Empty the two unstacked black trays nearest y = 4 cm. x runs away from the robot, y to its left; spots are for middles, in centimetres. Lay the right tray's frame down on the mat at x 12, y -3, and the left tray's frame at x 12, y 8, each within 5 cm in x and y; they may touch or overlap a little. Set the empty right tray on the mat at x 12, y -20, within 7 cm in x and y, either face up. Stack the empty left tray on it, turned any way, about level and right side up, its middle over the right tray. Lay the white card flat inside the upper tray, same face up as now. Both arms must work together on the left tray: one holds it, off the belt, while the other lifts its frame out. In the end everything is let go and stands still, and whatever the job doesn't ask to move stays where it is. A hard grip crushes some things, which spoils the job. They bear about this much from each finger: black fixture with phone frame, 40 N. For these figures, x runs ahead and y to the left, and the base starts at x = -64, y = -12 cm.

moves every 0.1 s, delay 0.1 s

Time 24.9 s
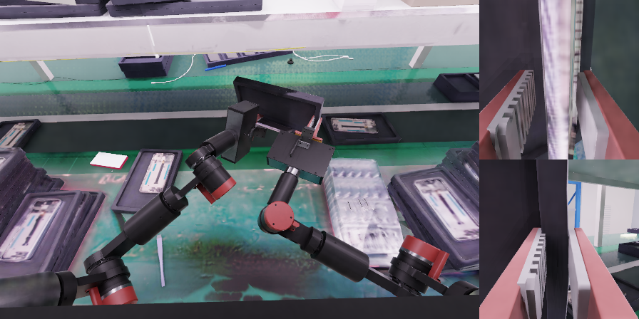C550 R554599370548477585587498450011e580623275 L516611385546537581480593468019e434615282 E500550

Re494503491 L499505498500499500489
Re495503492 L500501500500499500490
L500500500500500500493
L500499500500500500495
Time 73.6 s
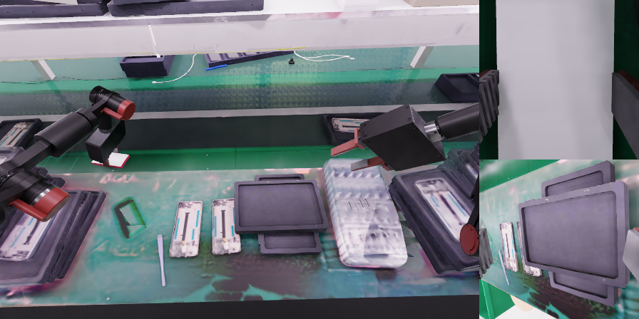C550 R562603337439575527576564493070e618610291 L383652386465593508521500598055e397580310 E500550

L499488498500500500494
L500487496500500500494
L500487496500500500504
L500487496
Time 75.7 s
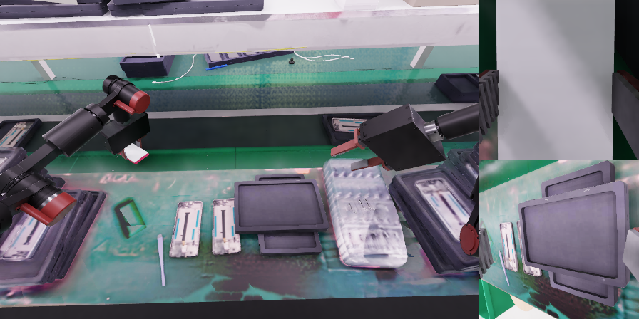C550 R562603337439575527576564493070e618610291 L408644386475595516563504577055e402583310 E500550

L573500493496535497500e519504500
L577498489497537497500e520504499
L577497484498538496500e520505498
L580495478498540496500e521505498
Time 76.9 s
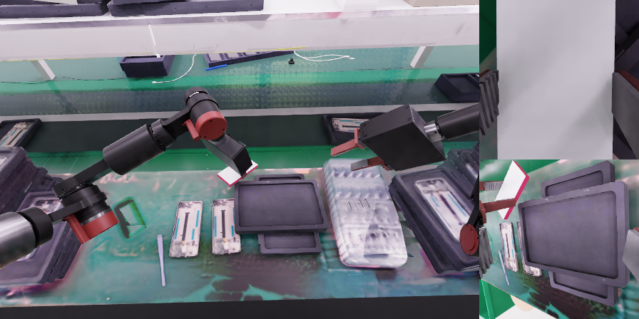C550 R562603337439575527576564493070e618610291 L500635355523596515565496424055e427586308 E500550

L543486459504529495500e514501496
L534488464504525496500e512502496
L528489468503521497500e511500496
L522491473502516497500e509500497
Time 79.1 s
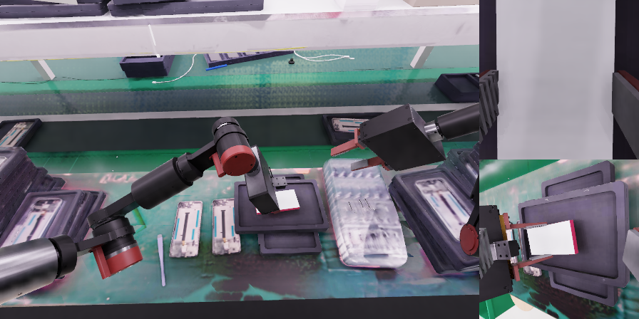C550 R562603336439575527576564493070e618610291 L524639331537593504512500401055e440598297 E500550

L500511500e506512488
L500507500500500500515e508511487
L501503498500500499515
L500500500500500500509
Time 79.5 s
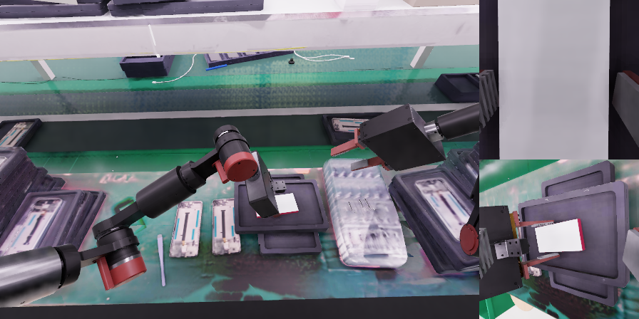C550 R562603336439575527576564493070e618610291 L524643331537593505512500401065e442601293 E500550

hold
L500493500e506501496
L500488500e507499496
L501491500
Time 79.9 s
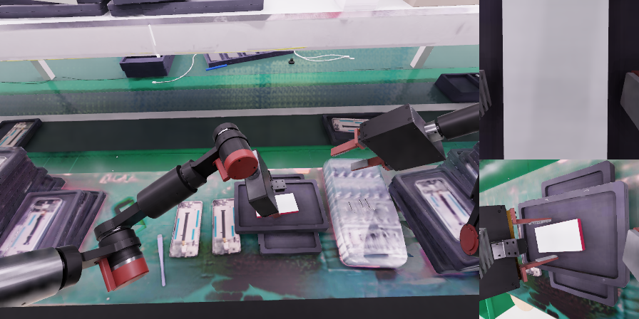C550 R562603336439575527576564493070e618610291 L524640332537593505513500401069e443601293 E500550

L499491500
L498487500
L498486500
L497486500
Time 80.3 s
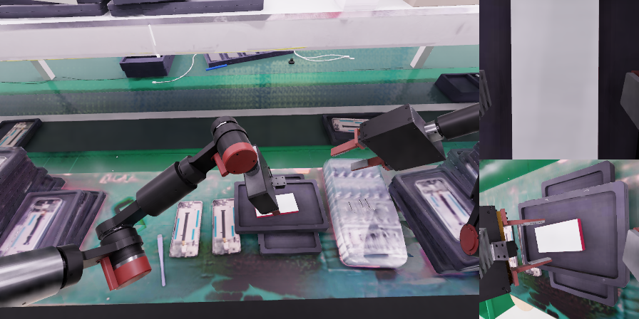C550 R562603336439575527576564493070e618610291 L523636331537593505512500401069e444600293 E500550

L498490500
L498489501
L496487501
L496486500
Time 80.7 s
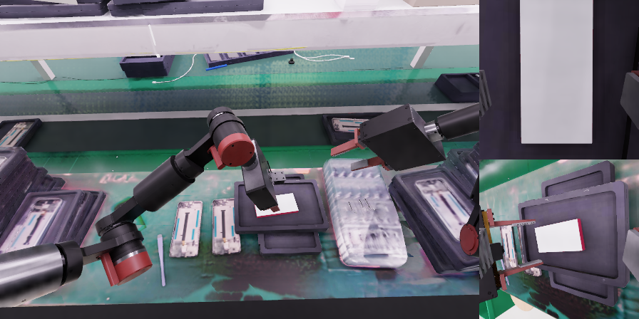C550 R562603336439575527576564493070e618610291 L522631331537593505512500401069e444598295 E500550

L497486500
L497488500
L498487500
L498486500
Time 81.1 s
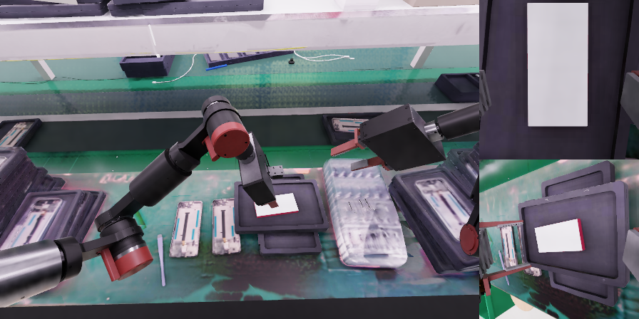C550 R562603337439575527576564493070e618610291 L521627331537593505512500401069e444596296 E500550

L498486501
L498486501
L498489500e495492507
L499495500e495495506
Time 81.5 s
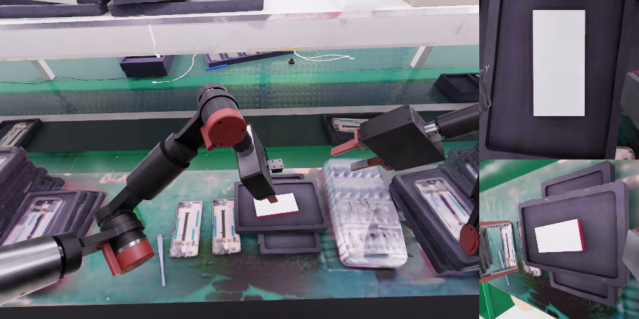C550 R562603336439575527576564493070e618610291 L520620331537593504512499401069e445593297 E500550

hold
hold
hold
hold
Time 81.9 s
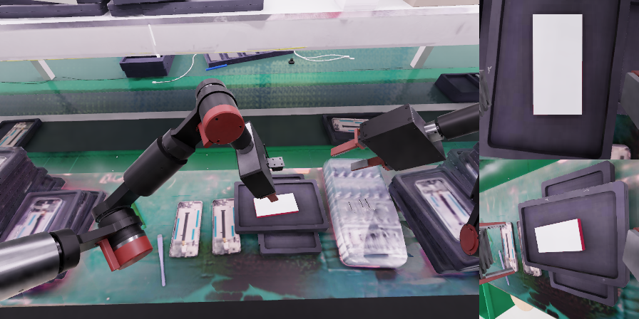C550 R562603337439575527576564493070e618610291 L520619331537593504512500401069e444592298 E500550

hold
hold
hold
hold
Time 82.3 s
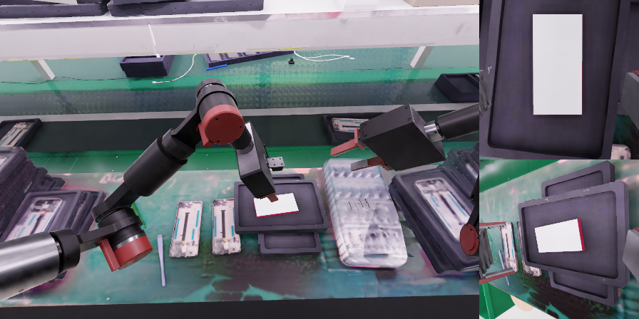C550 R562603337439575527576564493070e618610291 L520619331537593504512500401069e444592298 E500550

hold
hold
hold
hold
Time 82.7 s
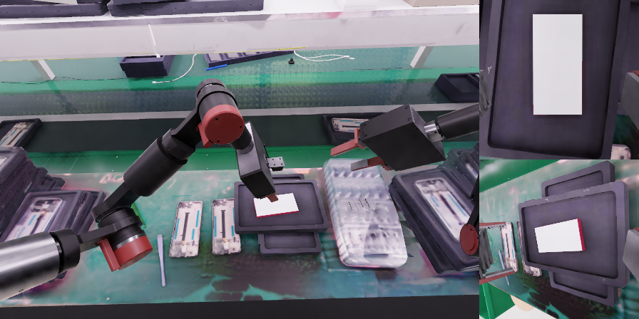C550 R562603337439575527576564493070e618610291 L520619331537593504512500401069e444592298 E500550

hold
hold
hold
hold
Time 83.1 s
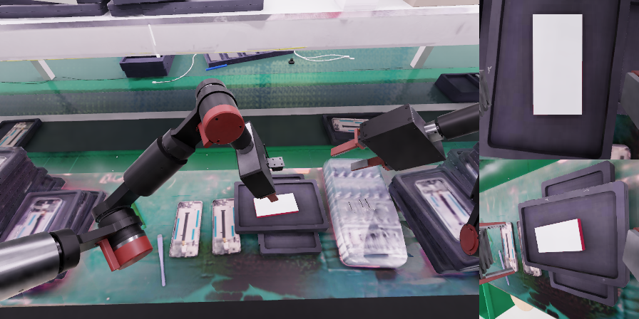C550 R562603337439575527576564493070e618610291 L520619331537593504512500401069e444592298 E500550

done
